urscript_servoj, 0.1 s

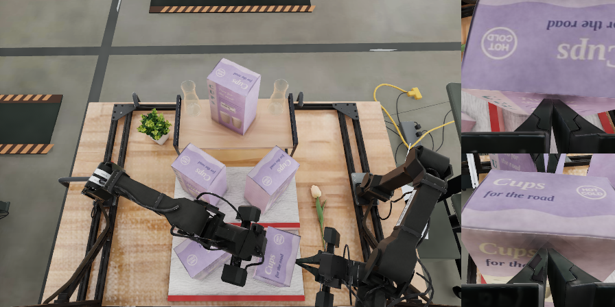R joints 62 95 76 -48 57 61, -244 -158 223, 23 84 -49, 97 -24 4, 0. L joints -25 121 118 -47 -7 -7, -214 -54 222, -14 -64 -76, -97 25 -3, 0. Camera -303 11 1023, 42 1 -91, 0 -100 -1
servoj([1.0864, 1.6617, 1.3262, -0.8346, 1.0009, 1.0643]) # right
rq_move(255) # right
servoj([-0.4401, 2.1203, 2.0568, -0.8204, -0.1285, -0.1298]) # left
rq_move(255) # left

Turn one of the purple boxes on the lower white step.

servoj([1.0997, 1.7389, 1.4086, -0.8858, 1.0501, 1.1054]) # right
servoj([-0.4133, 2.1241, 2.0688, -0.8076, -0.0803, -0.1054]) # left
